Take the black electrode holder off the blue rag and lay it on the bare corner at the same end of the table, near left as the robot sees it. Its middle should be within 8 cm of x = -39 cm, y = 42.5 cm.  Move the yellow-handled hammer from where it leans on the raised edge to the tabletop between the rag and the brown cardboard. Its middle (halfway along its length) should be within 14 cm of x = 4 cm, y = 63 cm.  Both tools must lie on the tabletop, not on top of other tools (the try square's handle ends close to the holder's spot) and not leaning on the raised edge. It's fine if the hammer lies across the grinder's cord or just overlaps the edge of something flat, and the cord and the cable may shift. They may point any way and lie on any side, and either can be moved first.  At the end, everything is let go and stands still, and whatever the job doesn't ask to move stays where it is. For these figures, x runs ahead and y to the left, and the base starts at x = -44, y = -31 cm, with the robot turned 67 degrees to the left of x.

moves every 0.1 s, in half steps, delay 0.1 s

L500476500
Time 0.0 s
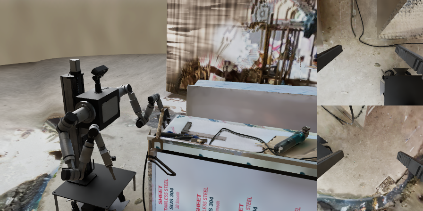C520 R432748607531595489531479407092e383733591 L521758785530594486464497407092e469744813 E500530

R499498496 L499452503
R498498494 L500422500
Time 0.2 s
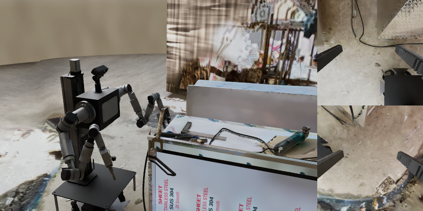C520 R432748607531594489531479407092e383733591 L521755785531594486464497407092e471742812 E500530

L502402499
L502392499
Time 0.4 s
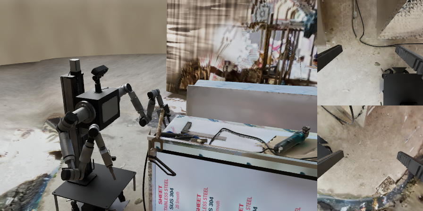C520 R432748607531594489532479407092e383733591 L521746785531594486464497407092e477737808 E500530

L502392499
L504392499
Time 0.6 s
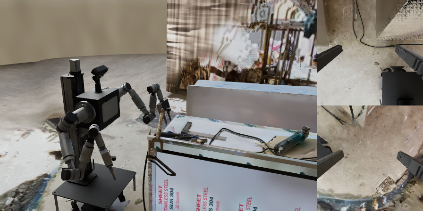C520 R432748607531594489531479407092e383733591 L520731784530594484465496406092e488724808 E500530

L500392506e578378575
L502392506
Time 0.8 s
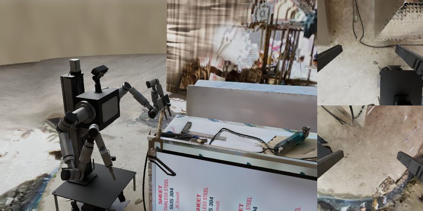C520 R432748607531594489531479407092e383733591 L520723784530594485465496407092e495716813 E500530

L501392504
L501392502e534382521
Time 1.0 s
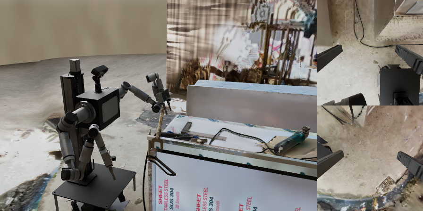C520 R432748607531595489531479407092e383733591 L520711784530594485464497407092e501703816 E500530

L501392502e525382521
L500392500
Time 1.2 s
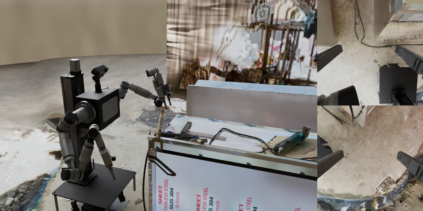C520 R432748607531595489531479407092e383733591 L520697785530594486464497407092e504688818 E500530

L503398501497500497500
L500436500500500500500e502440493
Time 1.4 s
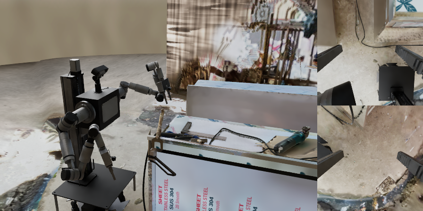C520 R432748607531594489531479407092e382733591 L521687785532594485464497407092e505678818 E500530

L503446501493500498500
L500454500498500501500
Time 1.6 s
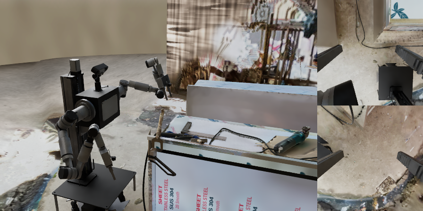C520 R432748607531595489531479407092e379731591 L521683785532593484464496407092e505674818 E500530

R498506501 L498472501506498504500
R498508501 L501458502496500500500
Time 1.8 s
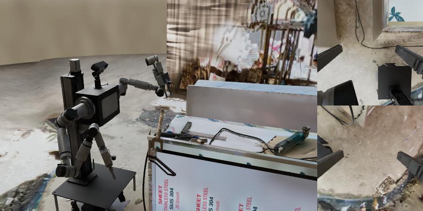C520 R432747607531595490531480407092e375728592 L521678785531594485464497407092e505669818 E500530

R500512500 L501456502498500501500
R498512501 L498472501506498504500
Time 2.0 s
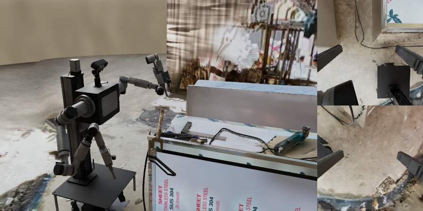C520 R432746607531594489531479407092e371726592 L521674785532593483464496407092e505666818 E500530

R498514501 L502458499496500500500
R500516500 L501456502498500501500
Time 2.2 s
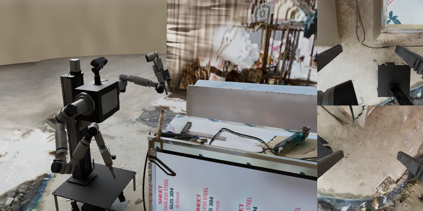C520 R432746607531594489531479407092e368724593 L521671785531594484464496407092e505662818 E500530

R497512499 L498472501506498504500
R497514499 L501458502495500498500
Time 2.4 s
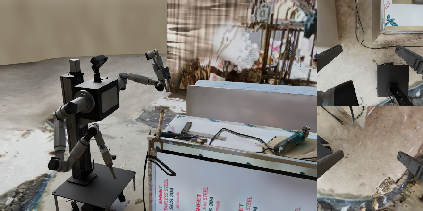C520 R432746607531595490531479407092e364720593 L521667785531594485464497407092e505658818 E500530

R500516500 L500456500500500500500
R498512501 L498472501506498504500
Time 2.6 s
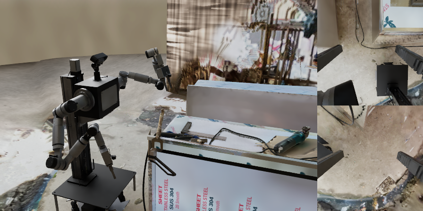C520 R432746607531594490531479407092e360718594 L521662785532593484464496407092e505654818 E500530

R497514499 L501458502496500500500
R499518498 L500456500498500501500
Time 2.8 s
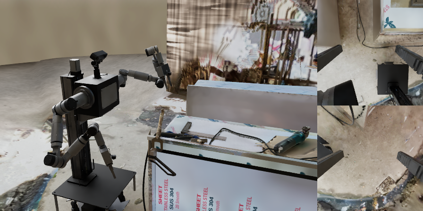C520 R432746607531594490531479407092e357714595 L521659785532593483464495407092e505650818 E500530

R498514501 L498472501506498504500
R498514501 L503458501496500500500
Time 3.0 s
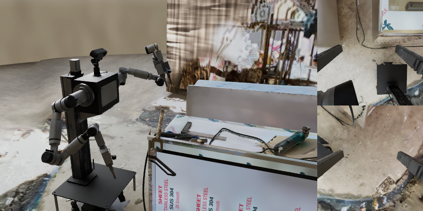C520 R432746607531595490531480407092e354711596 L521655785531594485464497407092e505647818 E500530

R499516498 L500454500498500501500
R497514499 L498472501506498504500
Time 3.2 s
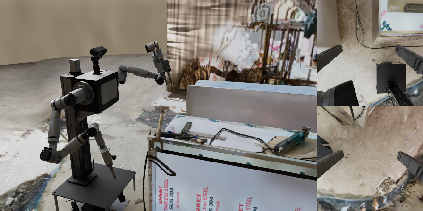C520 R432746607531594490531480407092e352708597 L521651785532593483464496407092e505643818 E500530

R498514501 L503460501496500500500
R498518501 L500454500498498501500
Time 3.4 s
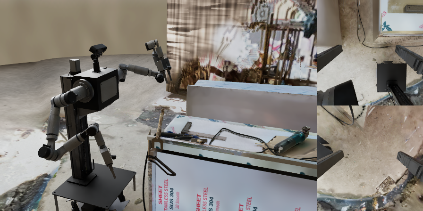C520 R432746607531594489531479407092e349704597 L521648785531594483464496407092e505639818 E500530

R497514499 L498470501506498504500
R498514501 L501458502496500500500
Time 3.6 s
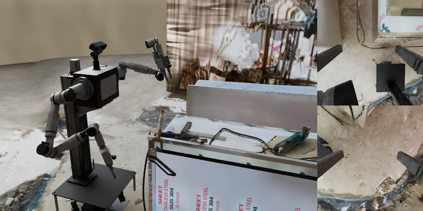C520 R432746607531594490531479407092e347700598 L521644785531594485464497407092e505635818 E500530

R498518501 L500456500500500500500
R498514501 L498472501506498504500
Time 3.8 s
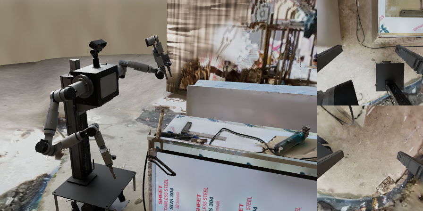C520 R432746607531594489531479407092e345697599 L521639785532593484464496407092e505631818 E500530

R497514499 L498488501
R497518499
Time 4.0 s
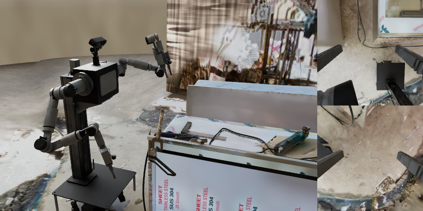C520 R432746607531595489531479407092e344695600 L521638785531594485465497407092e505629818 E500530

R500518500
R500512500
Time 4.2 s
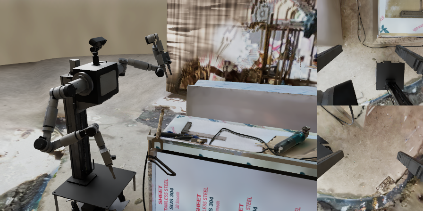C520 R432747607531594489531479407092e343695600 L521638785531594485465497406092e505629818 E500530

R500508500
R500506500
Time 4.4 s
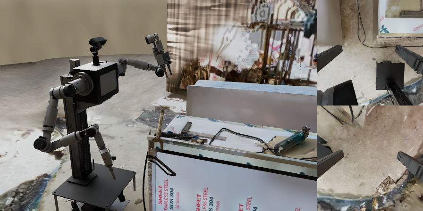C520 R432748607531594489531479407092e343695600 L521638785531594485465497406092e505629818 E500530

hold
hold
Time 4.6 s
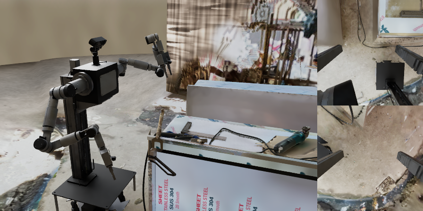C520 R432748607531594489531479407092e343695600 L520638785531594485465497406092e505629818 E500530

B505498496
B509496493
B514495491
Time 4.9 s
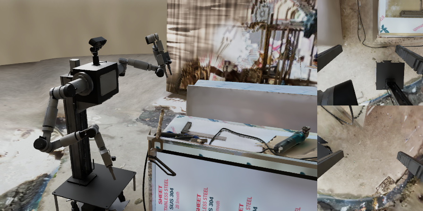C520 R432748606531594489531479407092e343695600 L521638784531594485465497407092e506629816 E500530

B517493491
B517493490
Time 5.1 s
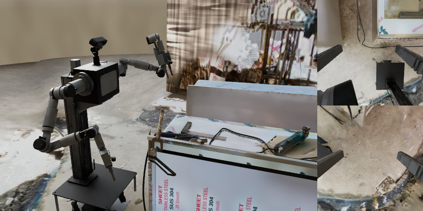C520 R432748604531594489530479407092e343695599 L523638781530594485464497407092e508629814 E500530

B517493490
B517493490
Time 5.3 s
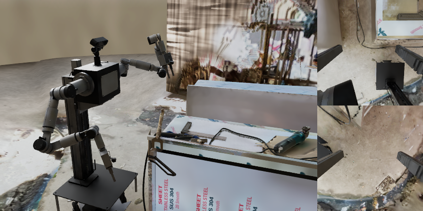C520 R433748602531594488529479407092e343695597 L526638778530594485463497407092e511629811 E500530

B517493490
B517492491
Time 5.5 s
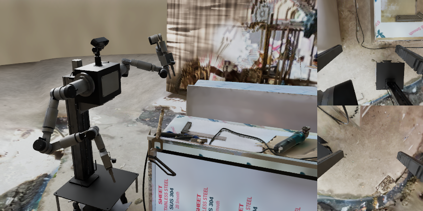C520 R433748599530594488528479406092e344695596 L528638775530594484462497408092e514629808 E500530

B517492490
B517492490
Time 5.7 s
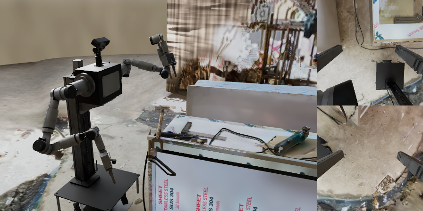C520 R433748598530594488527479406092e344695595 L529638772530594484461497408092e515629805 E500530

B517493490
B517493490
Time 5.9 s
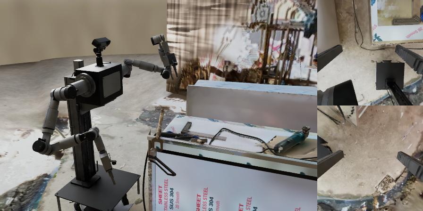C520 R434748595530594487526479406092e344695593 L532638768530594484460497408092e518629801 E500530

B517493490
B517493490
